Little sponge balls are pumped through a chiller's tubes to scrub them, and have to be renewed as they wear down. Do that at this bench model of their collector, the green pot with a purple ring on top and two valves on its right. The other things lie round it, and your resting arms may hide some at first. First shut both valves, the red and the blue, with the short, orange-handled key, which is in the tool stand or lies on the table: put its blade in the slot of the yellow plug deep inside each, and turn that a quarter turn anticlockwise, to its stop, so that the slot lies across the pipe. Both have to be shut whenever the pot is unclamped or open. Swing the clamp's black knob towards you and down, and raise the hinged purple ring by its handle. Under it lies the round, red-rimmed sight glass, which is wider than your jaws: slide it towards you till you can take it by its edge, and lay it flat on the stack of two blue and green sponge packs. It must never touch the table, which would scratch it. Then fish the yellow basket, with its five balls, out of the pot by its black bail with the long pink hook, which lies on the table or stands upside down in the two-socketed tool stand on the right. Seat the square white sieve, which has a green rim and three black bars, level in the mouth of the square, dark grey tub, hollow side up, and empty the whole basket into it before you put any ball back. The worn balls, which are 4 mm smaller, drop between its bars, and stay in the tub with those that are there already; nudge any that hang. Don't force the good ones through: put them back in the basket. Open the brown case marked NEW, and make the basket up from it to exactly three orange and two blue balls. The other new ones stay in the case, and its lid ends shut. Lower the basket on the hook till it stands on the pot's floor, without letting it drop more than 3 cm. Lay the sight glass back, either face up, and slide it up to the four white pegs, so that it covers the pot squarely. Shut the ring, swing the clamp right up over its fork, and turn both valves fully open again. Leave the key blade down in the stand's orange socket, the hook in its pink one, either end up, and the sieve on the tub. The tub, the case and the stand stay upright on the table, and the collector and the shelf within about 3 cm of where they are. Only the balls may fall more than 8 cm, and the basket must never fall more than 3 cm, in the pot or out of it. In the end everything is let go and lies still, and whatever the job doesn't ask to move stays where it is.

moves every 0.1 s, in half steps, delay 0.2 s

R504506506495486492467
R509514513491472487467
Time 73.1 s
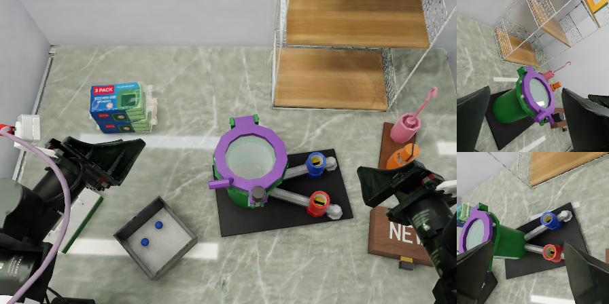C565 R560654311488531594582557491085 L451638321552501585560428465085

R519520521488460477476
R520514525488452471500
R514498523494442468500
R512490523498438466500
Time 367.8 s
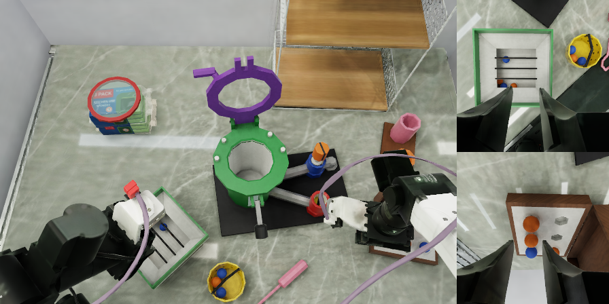C565 R575702294501600499520501598034 L456666285551571548569499427031

R499520512
R499520512
R499520510
R499520512
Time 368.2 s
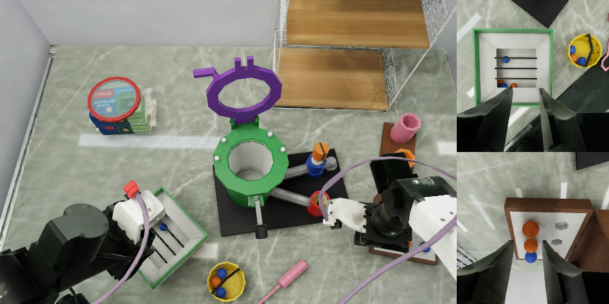C565 R575704294501600500520500598034 L456666285551571548569499427031

R499518512
R499518510502502500500
R498518506
R498518504500502500500
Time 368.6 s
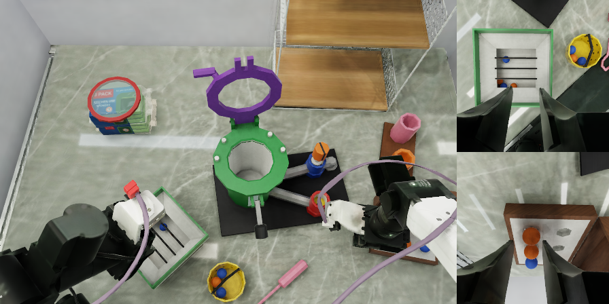C565 R575707294501600499520500598034 L456666285551571548569499427031

R500514504
R500508506
R501502510504504500495
R501500510504502500495
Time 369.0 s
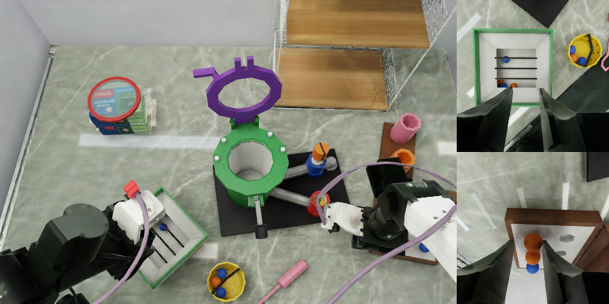C565 R575709293501600498519502598034 L456666285551571548569499427031

R501500508504502500495
R501500508504502500495
R500500506502504500495
R500500506502502500495
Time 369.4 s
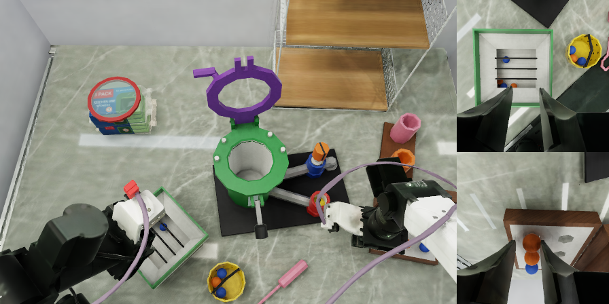C565 R575709294501600499519501598029 L456665285551571548569499427031

R500500506502502500495
R500500504502502500495
R500500504502502500495
R500500502500502500495
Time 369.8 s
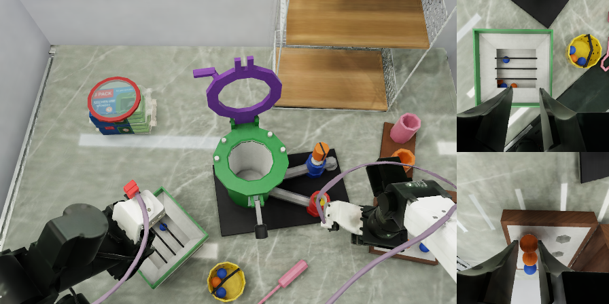C565 R575709294501600500519500598022 L456665285551571548569499427031

R500500500500502500495
R499480490496502500495
R499460482492502501508
R483422491498504506500
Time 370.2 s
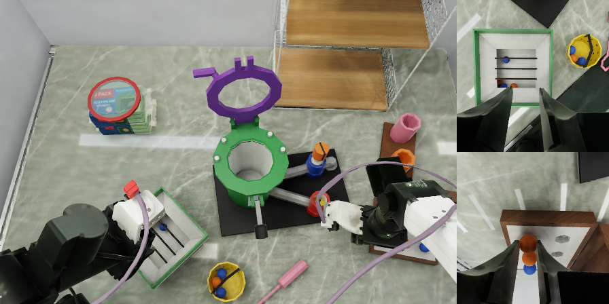C565 R575709294501600500520500598020 L456665285551571548569499427031

R468388502507506510500
R440400500517512515500
R419430483517518517500
R409466460511524517500
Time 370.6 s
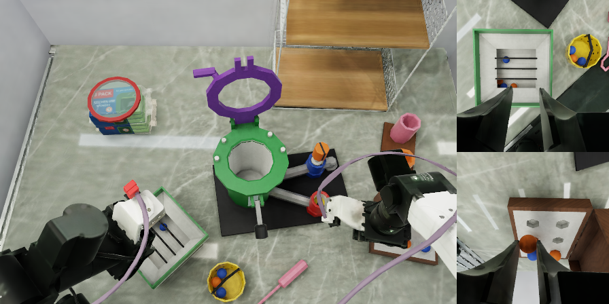C565 R573700295500600500521500598020 L456665285551571548569499427031

R407482458507528520500
R409488462509532519500
R409490464511536521500
R406490470515536521500
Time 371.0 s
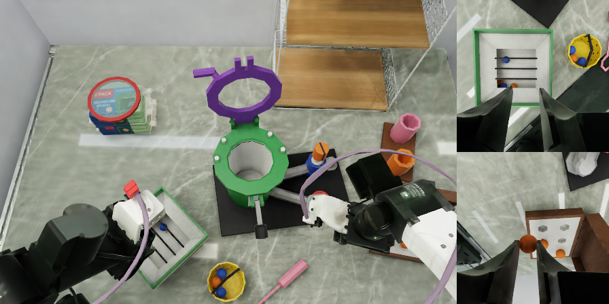C565 R559693291493599508527495596020 L456665285551571548569499427031

R404488474518538523500
R404488478518538523500
R435490490515532517500
R435490494515532519500
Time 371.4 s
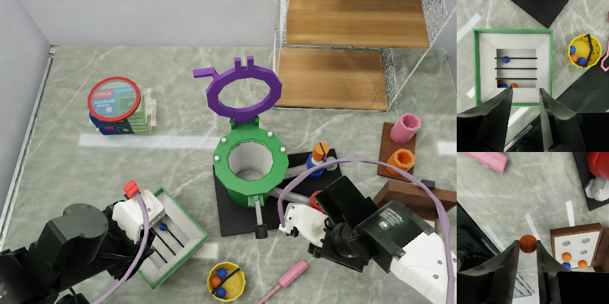C565 R545692284487598512537493593020 L456665285551571548569499427031

R431490492515532519500
R415488488518532523500
R423488491517526521500
R424486495518530523500
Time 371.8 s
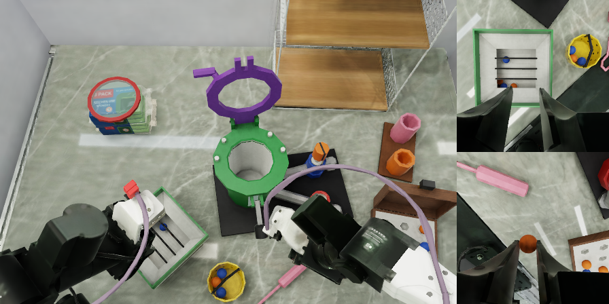C565 R534691279481597518548493587020 L456665285551571548569499427031

R420486495518532523500
R407484492518532525500
R420486497517528521500
R414480500518530523500
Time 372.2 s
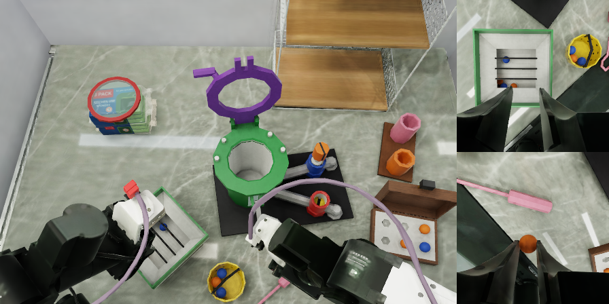C565 R525691275477595523556493583020 L456665285551571548569499427031

R406472502520532527500
R398468499520532529500
R410470502518528527500
R422472505516526525500
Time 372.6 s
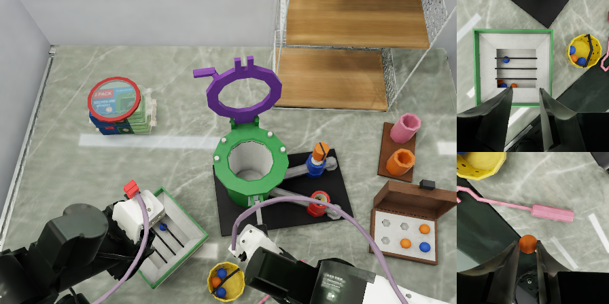C565 R514692269475593529564493577020 L456665285551571548569499427031

R430472507514524523500
R434472506513520521500
R436472504513516521500
R444474508511514519500
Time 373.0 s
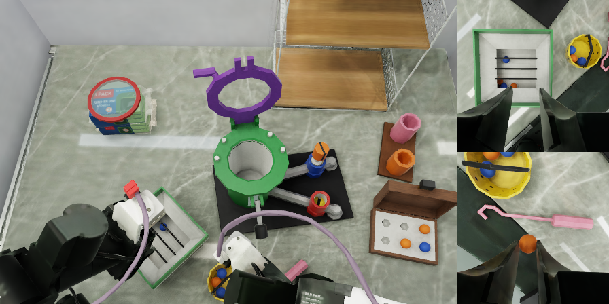C565 R508692266474591533570494571020 L456665285551571548569499427031

R450474509511512517500
R453474511511510517500
R454474509511510517500
R454474509511508517500
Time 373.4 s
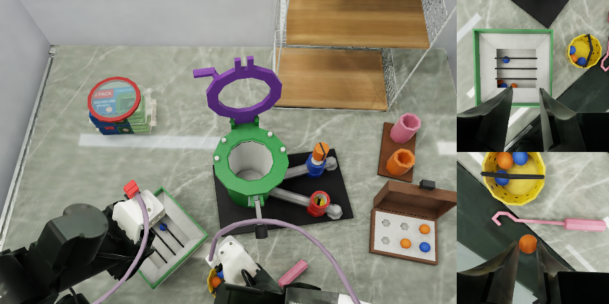C565 R503692264473590535573496568020 L456665285551571548569499427031

R454472509511508515500
R459474513511508515500
R465474516511506515500
R471476518511506513500
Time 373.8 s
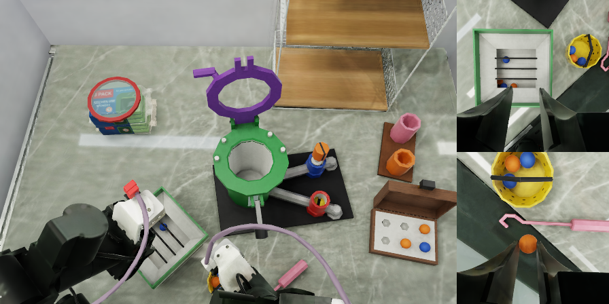C565 R500691263472589536575497566020 L456665285551571548569499427031

R473476518511504513500
R473476518511504511500
R473476518511502511500
R475478516509502511500
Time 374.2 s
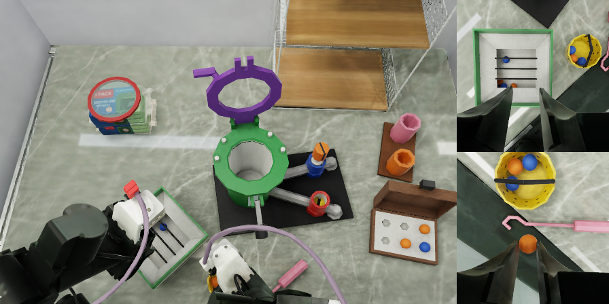C565 R500691263472589536576497565020 L456665285551571548569499427031

R481484511507502510500
R492492505
R498496502
hold
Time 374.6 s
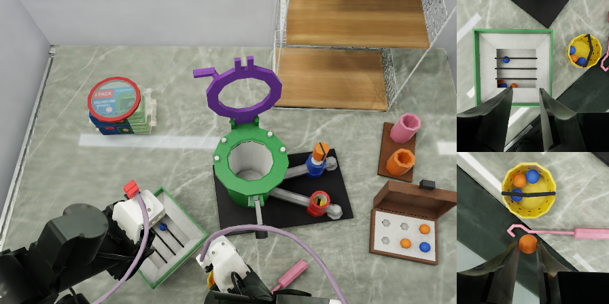C565 R497689265468586541577498564020 L456665285551571548569499427031

hold
hold
R486510507498498504500
R471520514499498508500
R473520514499498508500
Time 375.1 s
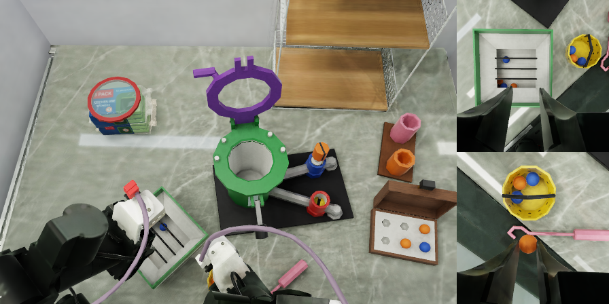C565 R497689265468585541577498564020 L456665285551571548569499427031

R481536515
R493546518
R501550516496496494500
R505554512495496490500
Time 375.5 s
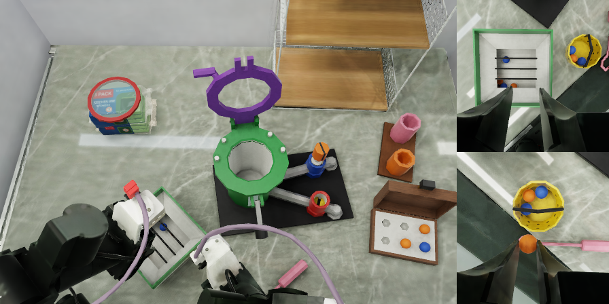C565 R492689267463583542577502563020 L456665285551571548569499427031

R503548508495496492500
R504546506495494492500
R510546505495496490500
R514546505495496488500
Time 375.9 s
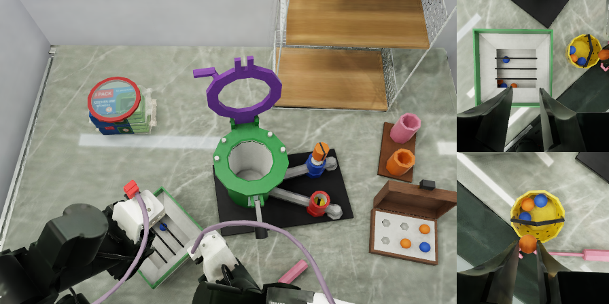C565 R490692269463582543578502563020 L456665285551571548569499427031

R516546505495496488500
R518546505495496488500
R520540503495496488500
R518534501495494490500
